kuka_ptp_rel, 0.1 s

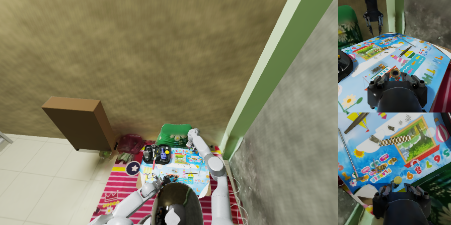R joints 24 83 -82 27 -8 33 -63, 701 -157 25, 11 -8 -99, 52 86 -1, 35. L joints 56 -54 10 -108 -26 29 5, 441 -18 12, 56 -63 -54, -75 -67 0, 33. Camera -43 26 1274, 70 4 -71, 9 -100 3

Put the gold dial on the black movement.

R: PTP_REL {A1 -0.30, A2 0.18, A3 -0.05, A4 -0.32, A5 -0.17, A6 0.05, A7 0.28}
R: GRIP(35.4)
L: GRIP(27.5)
